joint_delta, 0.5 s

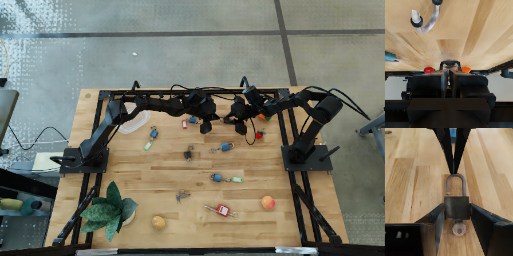R joints -48 99 34 11 -31 -35, 198 -165 27, 4 71 -70, 100 -5 0, 31. L joints 32 135 88 9 22 17, 196 -111 47, -3 -82 -57, 100 -4 1, 0. Camera -312 10 1037, 42 0 -91, -1 -100 -1

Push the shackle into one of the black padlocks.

R500500500500499500488 L504513505505504504500
